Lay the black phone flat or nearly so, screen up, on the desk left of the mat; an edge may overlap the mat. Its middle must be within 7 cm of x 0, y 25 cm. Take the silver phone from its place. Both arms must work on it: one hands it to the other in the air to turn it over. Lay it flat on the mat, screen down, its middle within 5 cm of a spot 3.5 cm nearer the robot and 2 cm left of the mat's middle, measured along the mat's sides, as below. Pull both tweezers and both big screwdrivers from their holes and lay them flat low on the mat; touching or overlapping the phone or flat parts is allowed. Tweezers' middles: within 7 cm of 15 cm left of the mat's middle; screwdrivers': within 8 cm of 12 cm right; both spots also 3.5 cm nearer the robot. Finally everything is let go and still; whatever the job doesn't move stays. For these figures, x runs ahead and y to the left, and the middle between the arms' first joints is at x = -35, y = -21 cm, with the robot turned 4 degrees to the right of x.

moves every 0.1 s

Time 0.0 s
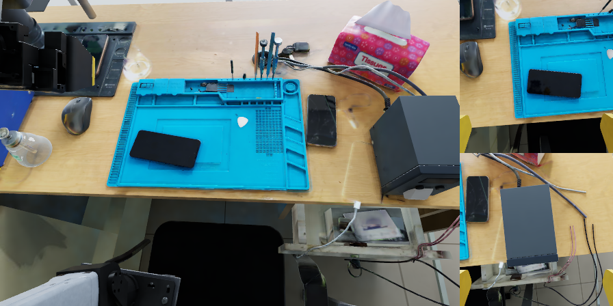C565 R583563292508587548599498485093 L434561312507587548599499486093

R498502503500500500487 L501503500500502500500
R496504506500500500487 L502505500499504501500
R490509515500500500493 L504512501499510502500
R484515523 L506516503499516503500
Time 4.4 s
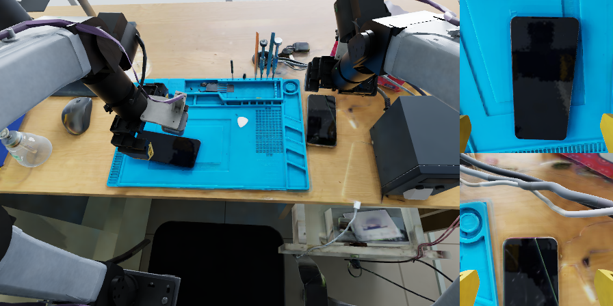C565 R547619345507589544599500484081 L450617316513599499479502402093

L500501493497501500500
L499500493
L499500494
L500499495
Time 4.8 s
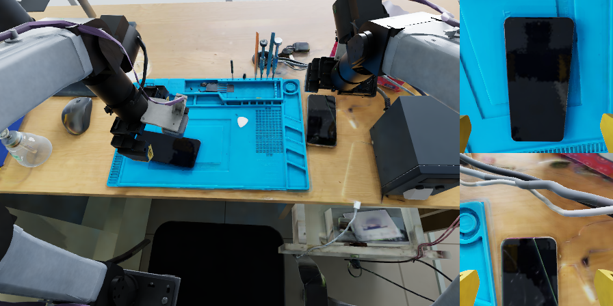C565 R547620345508589544599499483081 L450617315513599497478500403093

L500498497
L500499499
hold
hold
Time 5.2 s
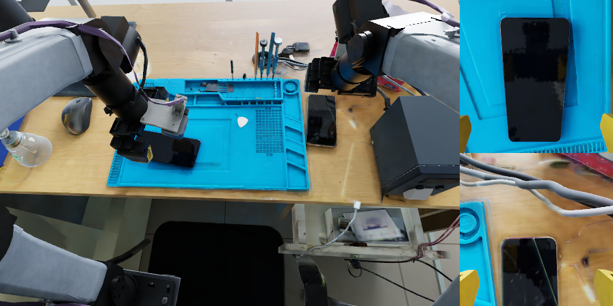C565 R547620345508589544599499483081 L450617314513599496478499403093

hold
R499503501
R498507502
R497517504500499501500 L500503500
R495527506500498501500 L500508501
R495535504 L500520502
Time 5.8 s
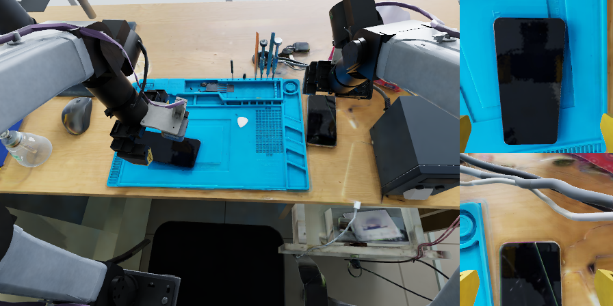C565 R547625346508589544599499484081 L450619313512599494478497403093

R496535504 L500527506
R496525504 L500526510503501499500
R496514505502498501500 L501525514504501499500
R496507505503498501500 L501522515505501499500
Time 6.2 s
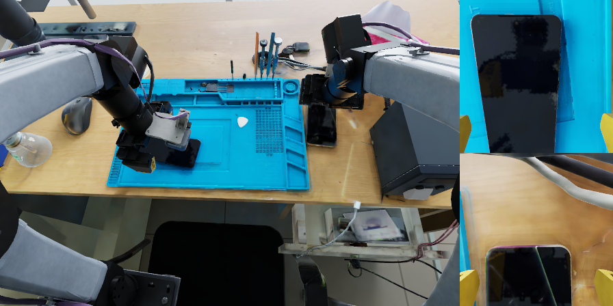C565 R546633346508590544599499484081 L450626311512599491477494403093

R497506503502498501500 L501521514506501499500
R497508501 L501519513505501499500
R498508500 L501516514505501499500
R498508499 L501513514505500499500
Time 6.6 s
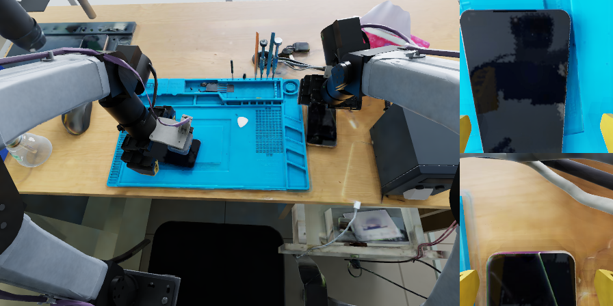C565 R546634347508589545599499484081 L450630311512599492476495403093

R498507499 L501513512505500499500
R498507499 L500513511504500499500
R498507499 L500514511504500500500
R498506498 L500511511503500500500
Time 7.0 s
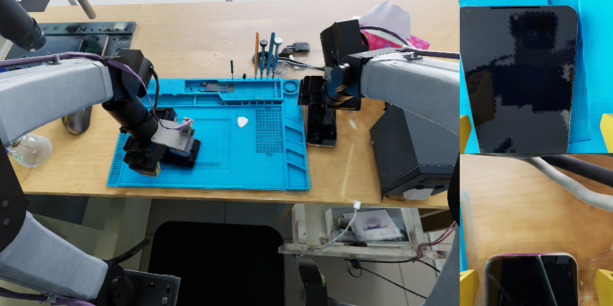C565 R546635348508589545599499484081 L450633312512599493475496403093

R498505498 L500509511503500500500
R498504498 L500509511503500500500
R498504498 L500509511503500500500
R498504498 L500509511503500500500
R498504498 L500509511503500500500
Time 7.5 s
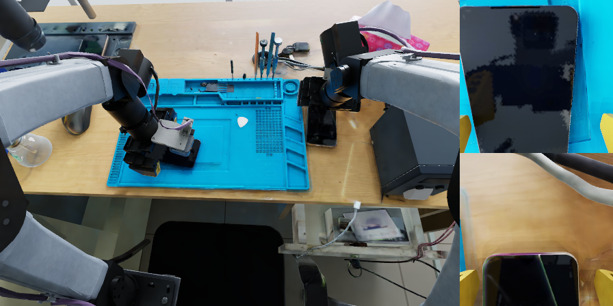C565 R546636347508589545599499484081 L450633312512599493475496403093

R498503499 L500509510503500500500
R498501499 L500509509503500500500
L500509509
L500509509
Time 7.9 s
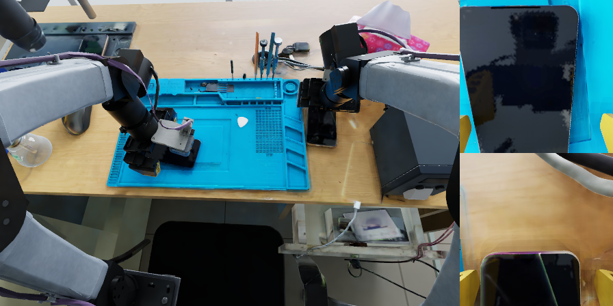C565 R546637347508589545599499484081 L450633312512599493475496403093

L500509509
L500509509
L500509508
L500508508
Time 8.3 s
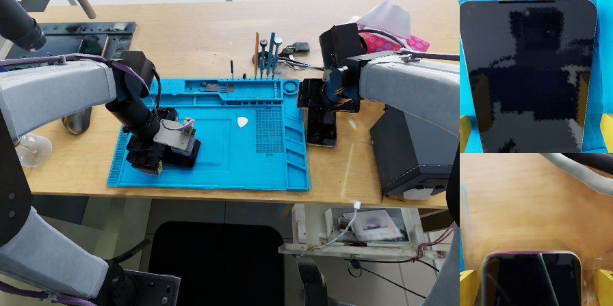C565 R546637347507589545599499485081 L450635314512599494475497403093

L499500504
hold
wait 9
R500500500500500500460 L499500502501500500460
R500500500500500500460 L499500502501500500460
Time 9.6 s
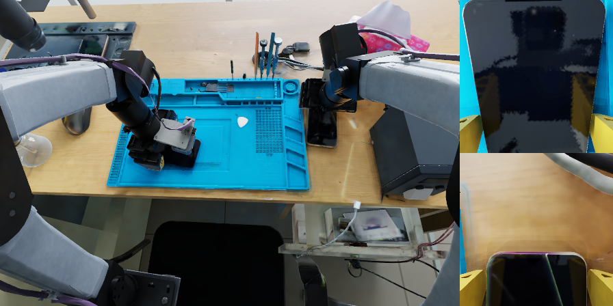C565 R546637347507589545599500485070 L450635315513599495475499403075

R501499500500500500460 L499499499500500500460
R501500500500500500460 L499499500500500500460
R501500500500500500460 L499499500500500500460
L499499500500500500460
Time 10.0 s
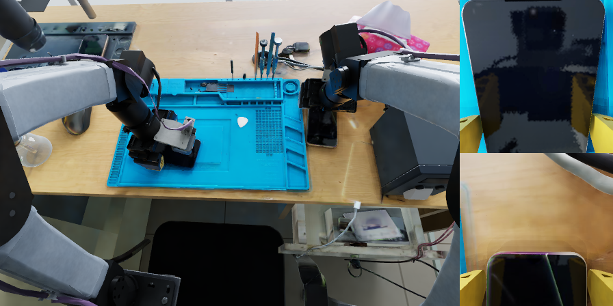C565 R546637347507589545599500486070 L450635314513599495475499403075

R501496500 L499495500
R502493500 L499491500
R502482498 L498482500500498500490
R503472496 L496472500
R502462491 L488468500500492500490
R501451488 L481465500501487500490
R500449491 L473468499501481500490
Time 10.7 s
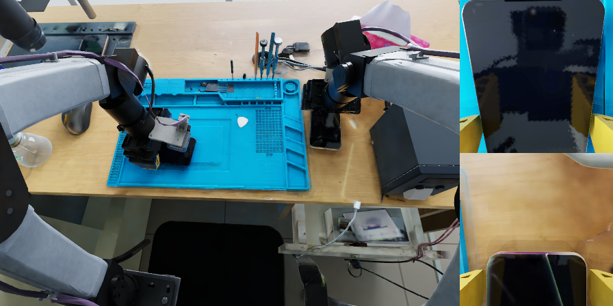C565 R546633343507591541599498486070 L447634315513599494481497402075

R499451495505500501490 L469470499502476500490
R499463499504500501490 L467471499503474500490
R499473500503500500490 L466474498502473500490
R499478502503501500490 L467476496502472500490
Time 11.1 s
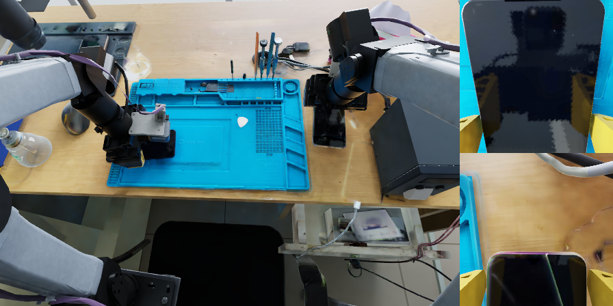C565 R546628341507591541599499486070 L436632316513599498506497400075

R498477504504501501490 L467478495502472500490
R498476505505501501490 L468479495502472500490
R499476506505501501490 L467479496503472500490
R499477506505501501490 L467479497503472501490
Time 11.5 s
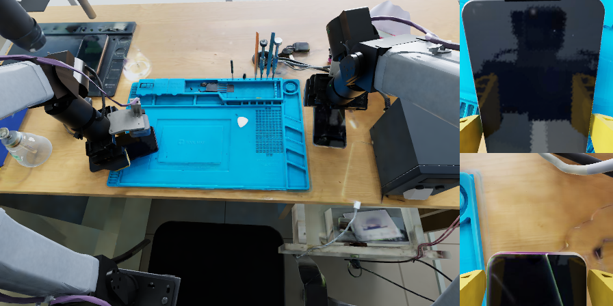C565 R546627341507591541599498486070 L426632315514599500529496404075

R499480506505501501490 L467479499503472501490
R499488504 L467479500504472501490
R500498501 L465479502504472502490
R501504499 L465479504505473502490
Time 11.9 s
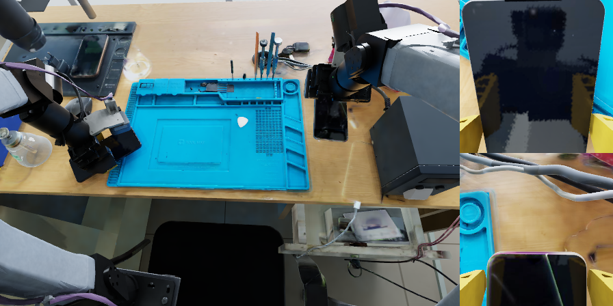C565 R545621343506589546599500486070 L415632313514599502556494418075

R501504499 L468479507505475503490
R501504499 L473480509505479503490
R501504499 L476480511505482503490
R501504499 L478481511505485503490
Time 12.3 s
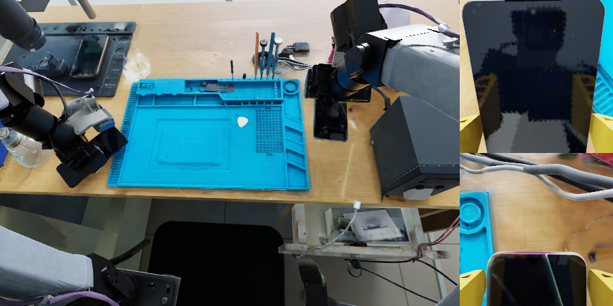C565 R545621343506589545599500486070 L408631312513599505571494430075

R501504499 L479482511505487503490
R501504499 L481483510504488503490
R501504499 L483484510504489503490
R501504500 L485484510504491503490
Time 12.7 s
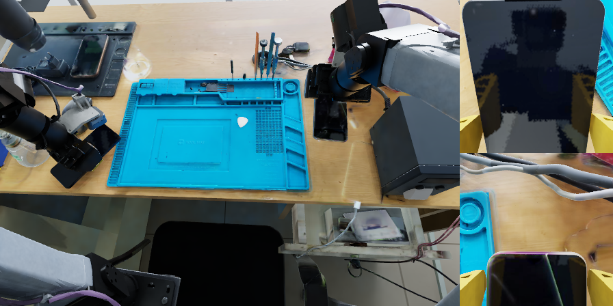C565 R545621343506589545599500486070 L405631313512599506577495437075

R501504500 L485484509504492503490
R501504499 L484484510504491503490
R501504499 L484484510504492503490
R501504499 L487483510504494503490
